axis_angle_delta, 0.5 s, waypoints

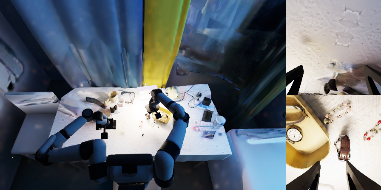R 465 -134 110, -1 0 -100, -42 91 0, 37. L 309 192 171, 0 2 -100, -4 100 2, 89. Camera -138 -41 1267, 55 -2 -83, -2 -100 1

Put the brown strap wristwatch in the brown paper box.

right position: 0.1 2.5 -0.8; rotation: -0.23 0.22 -0.95 1.3; gripper: 3.8
left position: 0.2 0.1 0.1
